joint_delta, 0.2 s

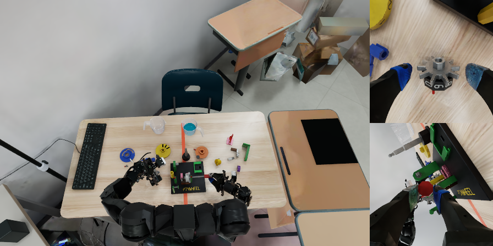R joints -4 3 34 65 79 3 -78, 249 -133 89, 58 73 -35, -50 -1 -87, 18. L joints -36 -39 69 63 -37 -30 32, 296 153 29, 17 -31 -94, -87 -48 0, 72. Camera -87 -10 1242, 50 0 -87, -3 -100 -2

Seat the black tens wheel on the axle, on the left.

R500500500500500500500486 L499503500497500500499498
